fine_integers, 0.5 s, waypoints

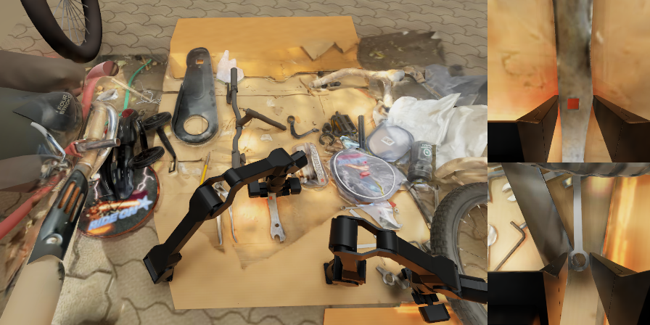R -36 -501 46, 5 -32 -95, -99 -16 0, 18. L 266 -81 18, 0 3 -100, 12 -99 -3, 32. Camera -140 36 896, 53 -1 -85, 1 -100 2
-3608,-50059,4631,22113,-18890,3660,1845,26585,-8065,1832,-31100,-1942,7,3249

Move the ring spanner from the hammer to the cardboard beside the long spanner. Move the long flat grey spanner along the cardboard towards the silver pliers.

-4229,-48467,5231,22146,-18844,3629,0,25771,-7076,2832,-31131,-1248,-3,0
